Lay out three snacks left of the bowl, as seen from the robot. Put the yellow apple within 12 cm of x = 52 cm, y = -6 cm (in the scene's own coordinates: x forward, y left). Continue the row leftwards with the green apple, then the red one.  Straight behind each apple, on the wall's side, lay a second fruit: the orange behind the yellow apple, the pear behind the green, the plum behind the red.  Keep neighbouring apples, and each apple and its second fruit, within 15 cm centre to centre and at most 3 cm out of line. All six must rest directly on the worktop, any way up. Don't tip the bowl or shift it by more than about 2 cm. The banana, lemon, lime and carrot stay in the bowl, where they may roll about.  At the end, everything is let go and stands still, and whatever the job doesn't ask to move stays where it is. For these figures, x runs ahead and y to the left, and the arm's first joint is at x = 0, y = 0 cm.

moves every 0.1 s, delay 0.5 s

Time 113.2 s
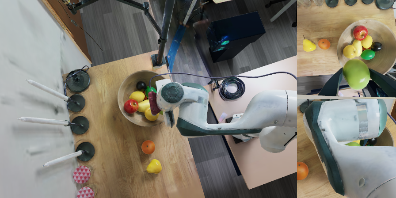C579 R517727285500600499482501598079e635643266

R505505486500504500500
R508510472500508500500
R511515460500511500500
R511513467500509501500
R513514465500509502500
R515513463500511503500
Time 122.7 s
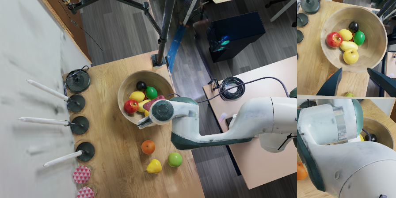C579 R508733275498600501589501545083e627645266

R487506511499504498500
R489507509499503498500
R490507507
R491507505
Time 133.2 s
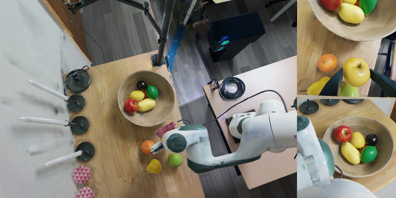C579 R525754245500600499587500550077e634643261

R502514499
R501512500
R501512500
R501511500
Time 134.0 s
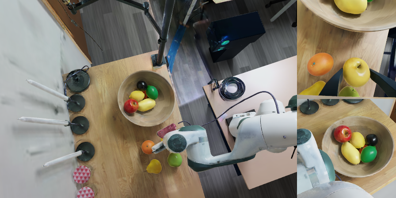C579 R526764244500600498587501549077e630644261

R502504501
R502503501
R502503501502500500514
R502503502502500500508
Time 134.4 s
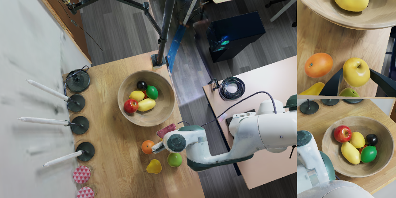C579 R526766244500600498587501548077e629644261

R501503502502500500505
R500501503
R499500503
R498499503
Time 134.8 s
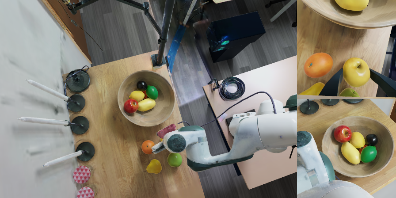C579 R526766243500600498588501548079e629644261

R498499502
R498499502
hold
hold
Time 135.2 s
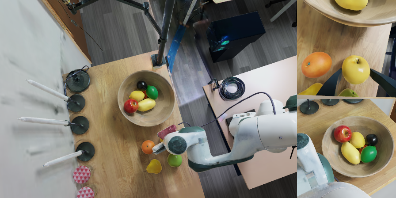C579 R527767243500600500587500549083e629644261

hold
hold
R499476499
R499452500
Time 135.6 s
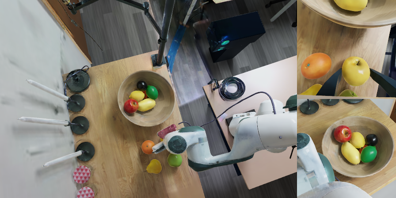C579 R527767244500600500588500548083e629644261

R498433507500501500495
R497420514499501500495
R495435525499502500493
R492454533498501499495
R489474538497501499500
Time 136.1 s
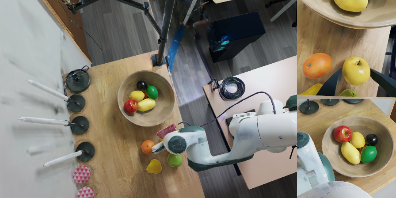C579 R526765244500600500588500548083e630644261

R492489528497500498500
R490496528497500498500
R487498529497500497500
R483498534497500497500
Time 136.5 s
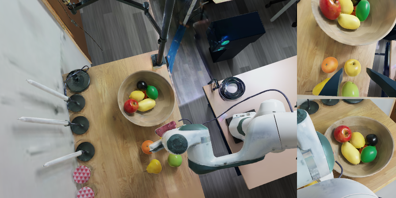C579 R522744250498600503589501545075e636643261

R485498528498499497500
R483498530498499498500
R482498532498499498500
R481497537
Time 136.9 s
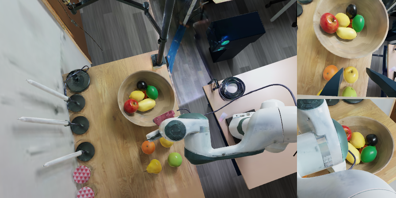C579 R519741261498600502590501543075e635643263

R485497529499499498500
R484497531
R483497532499499498500
R481497537
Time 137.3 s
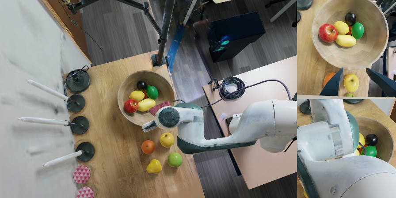C579 R513740271498600501591501541075e631644265

R485497530499499498500
R484498532
R482498533499499497500
R480497537499499498500
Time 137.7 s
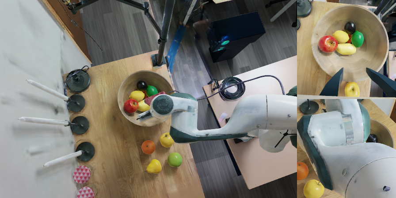C579 R509740281498600501592502539075e626645267

R483497529
R482497531498499498500
R482497532
R480496534498499498500
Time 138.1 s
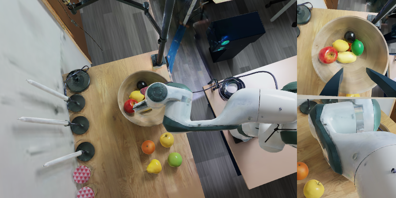C579 R504739291498600501593502537075e621647269

R483497528
R483498524
R485498519498499499500
R486497516498498499500
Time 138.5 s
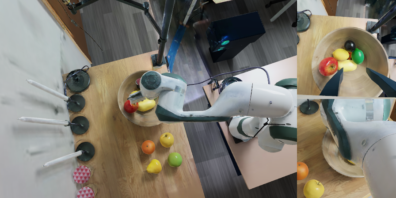C579 R499739303498600502594501535075e614650273

R489497513498498499500
R491497510497498499500
R492497507497498499500
R493497505497497499500
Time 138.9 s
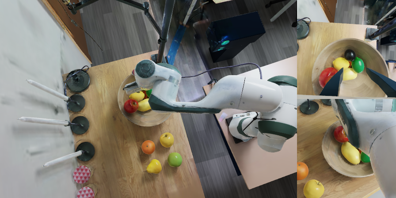C579 R494738313499600502594500534075e609654276

R493497504497497499500
R494497503497497499500
R494497503497498499500
R495498501497497499500
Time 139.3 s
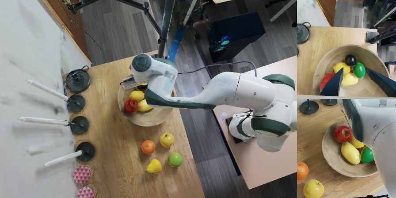C579 R492738318499600503595500532075e606656278

R496498498497497499500
R497498496497497499500
R498498495497497499500
R498498494497497500500
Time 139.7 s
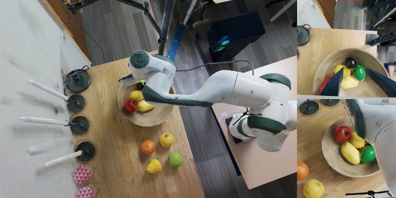C579 R490738321499600503595500532075e604657279

R499498494497497500500
R499498494497498500500
R498499494497499500500
R498500495
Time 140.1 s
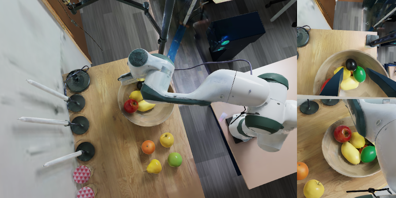C579 R490738322500600503595499532075e602659280

R498501496
R499501498
hold
hold
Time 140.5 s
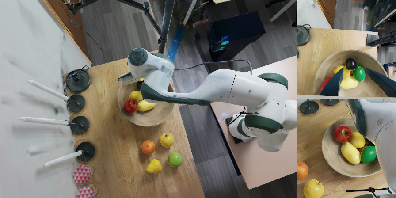C579 R490737322500600501594500534075e602659280

hold
hold
hold
hold
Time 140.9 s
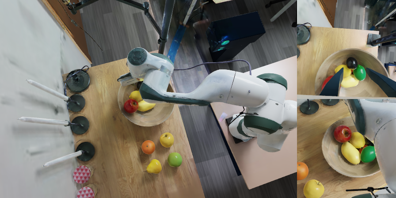C579 R489737321500600500594500534075e601659280

hold
R500514499
R499527499
R498541499
R498549499
R500548499
R501543498
R502532498
R502523498
R502514498
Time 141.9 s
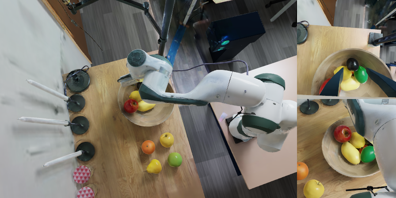C579 R488745321501600500594500534075e600661280

R502508498
R502505498
R502504498
R502504498
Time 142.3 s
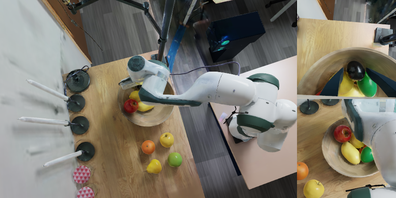C579 R488757321501600500594499534075e597663281

R502503498
R502503498
R502503498
R503503498500500501495
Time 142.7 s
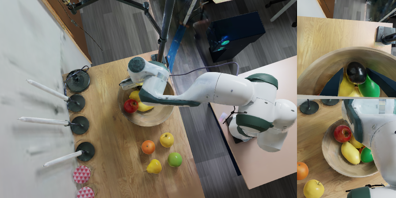C579 R488759321501600500594499534075e597663281

R503501498500500501495
R503498498500500500490
R503496499500500500490
R502495499500500500490
R502496499500500500490
R501498499500500500490
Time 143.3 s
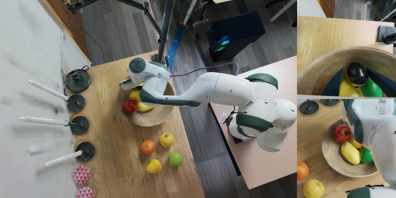C579 R488761321500600500594500534071e597663281

R501500499500500500495
R500501500500500500495
R500492500500500500495
R499481501500500500505
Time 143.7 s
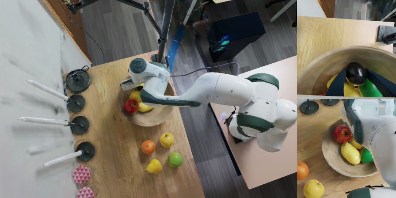C579 R489760321500600500594500534060e597663281

R500462500
R500446499
R500436491
R501433485
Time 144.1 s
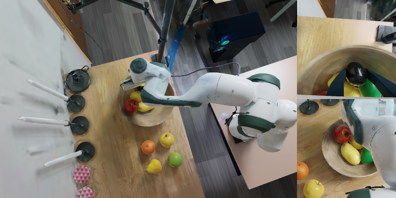C579 R489759321500600500594500534060e598662281

R502440473
R504447465
R502467473
R500483485
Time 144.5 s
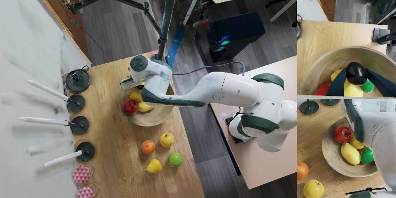C579 R490747320499600500594501534060e601659279

R499496497
R498503504
R498505505
R498504505
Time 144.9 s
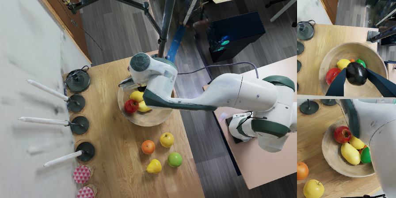C579 R491731312499600500593501536060e606655276

R497503505
R497502504
R496500503
R496499502
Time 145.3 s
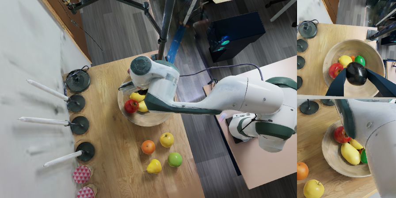C579 R492728309499600499593501536060e608654275

R496498501
R498498500
hold
hold
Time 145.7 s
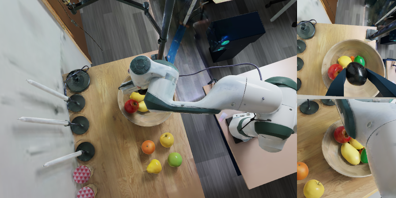C579 R492729310500600499594501534060e607654275

hold
R501501502
R501501502
hold
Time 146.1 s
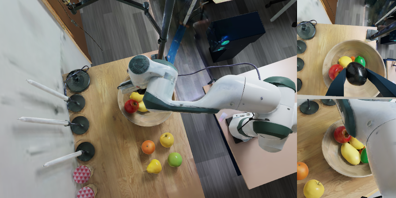C579 R491729309499600499594501534060e606655276

hold
hold
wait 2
R503502485500497500500
R506504470500494500500
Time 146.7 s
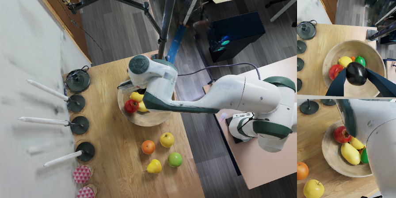C579 R491729310500600499594501534060e606655276

R510506458500492500500
R511505463501493500500
R514503462501492501500
R516502460501492502500
R518502456501490502500
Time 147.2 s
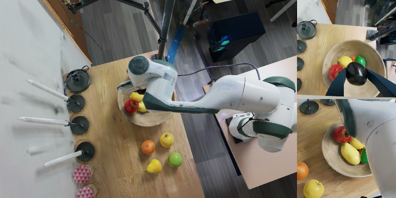C579 R491729308500600499594500535060e606655275

R517501465501492502500
R518502464501491502500
R517503462501491502500
R518505458501490502500
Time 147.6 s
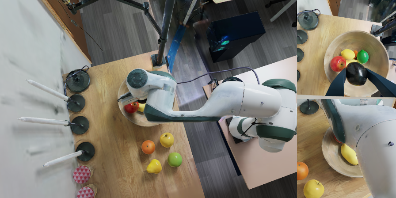C579 R491732296501600499590499543060e608653272

R516503466501491502500
R516503465500491502500
R517503463500490502500
R517504459500489502500
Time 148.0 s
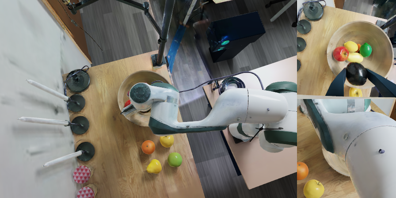C579 R494733284501600499587499550060e611651269

R515503467500491502500
R516503466500490502500
R516503465501490502500
R517504460501489502500
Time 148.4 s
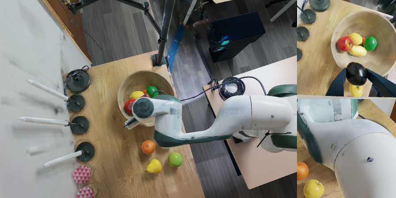C579 R496734273501600500583499556060e614650267

R515502468500490502500
R515503466500490502500
R516503466500490502500
R516504461500489502500
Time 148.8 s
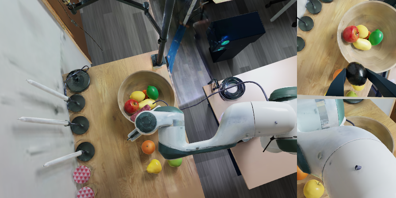C579 R498736262501600499578499562060e616649265

R515503469500490502500
R515503468500490502500
R515503466500489502500
R515503462500488502500
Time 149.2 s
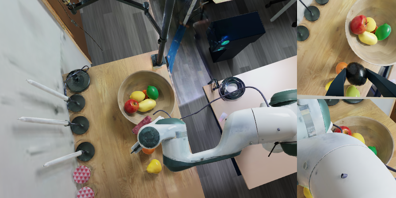C579 R501738249502600500572499569060e617648262

R513502470500490502500
R513503469500490502500
R513504467500490502500
R514505462500489502500
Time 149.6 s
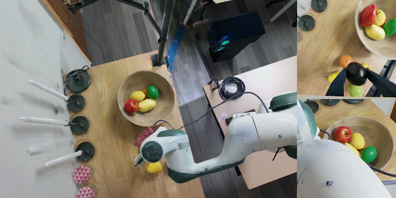C579 R503739238502600499567499574060e618648260

R512505469500490502500
R511506467500490502500
R510507466500490502500
R510508461500489501500
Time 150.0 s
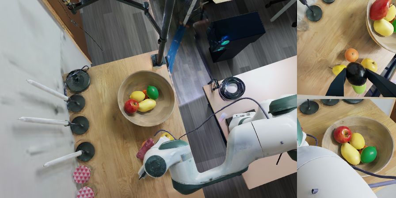C579 R506740227502600499560499580060e618648258

R508508468500491501500
R507509466500491501500
R505509464500490501500
R505510458500489501500
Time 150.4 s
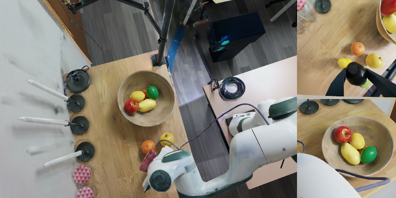C579 R510741214501600500552500585060e619648256

R503508465499491501500
R502513465499491501500
R501518465499491501500
R502523462499490501500
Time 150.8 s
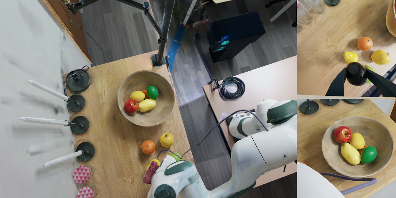C579 R513743205501600500545499589060e618648254

R501519469500492501500
R500527475500492500500
R499531482500494501500
R498534485499494501500
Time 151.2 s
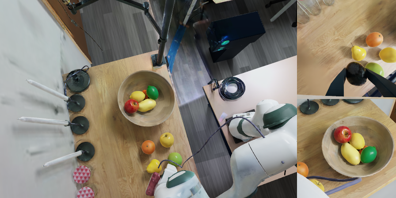C579 R516746193501600500537500593060e615650251

R499533487499495501500
R500525491499496500500
R501521495500497500500
R501517498
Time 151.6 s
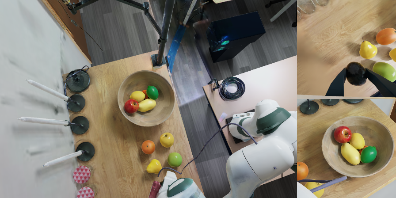C579 R517753185501600501529499596060e612652249

R501515498
R501514498
R502513499
R502512499
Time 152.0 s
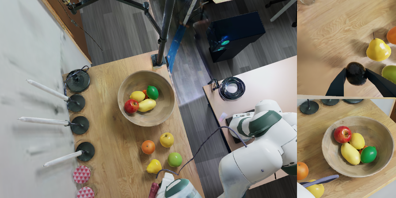C579 R517762182501600500527500596060e607655247

R502512500
R502512500
R502510501
R502509501
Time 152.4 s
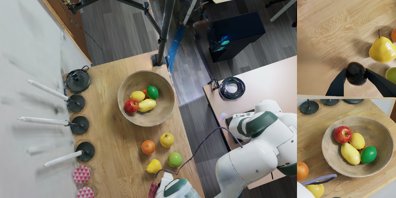C579 R516765181502600500526500597060e606656247

R502507501
R502506501
R502505502
R502504502
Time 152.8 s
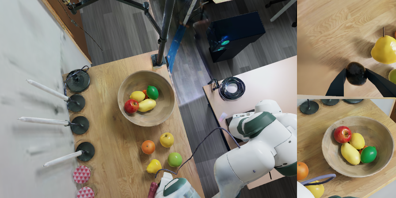C579 R516768181502600500525500597060e605657246

R502503502500500502517
R502501502500500501517
R502499502500500501510
R502497502
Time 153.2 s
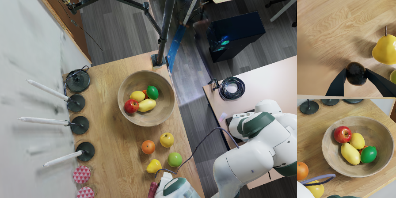C579 R516769181502600500525500597060e604657246

R502496502
R502496502
R502497501
R501499501
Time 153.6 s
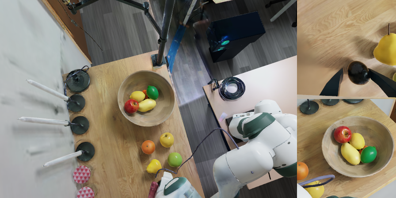C579 R517770181501600500525500597075e604657246

hold
hold
hold
hold
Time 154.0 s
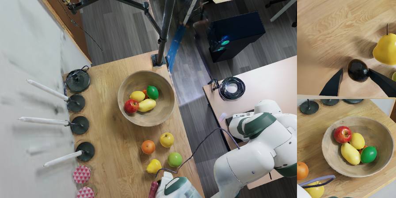C579 R517770181500600500525500597076e605657246

hold
R500477499
R500454499
R498434505500497499508
R497422510500493499508
R494436520499490498500
R491455530498489497500
